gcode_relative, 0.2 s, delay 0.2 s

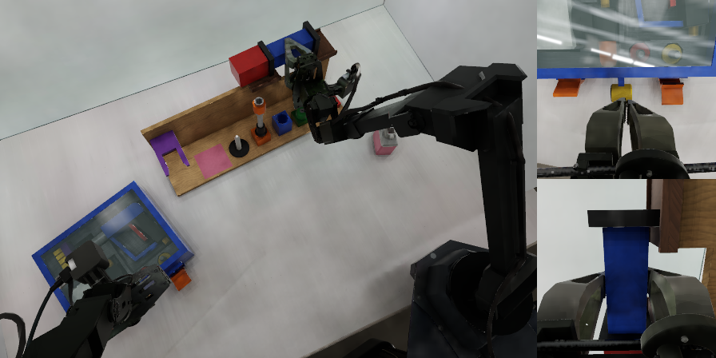R 585 -287 165, 98 -20 1, 1 2 -100, 37. L 287 213 96, 13 2 -99, 16 -99 0, 0. Camera 153 15 763, 31 -17 -94, -51 -86 -1

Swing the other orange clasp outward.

T1 G91 G1 X0.0 Y0.0 Z0.0 A-0.1 B0.0 C0.1 S0.0
T2 G91 G1 X-0.8 Y12.1 Z-0.3
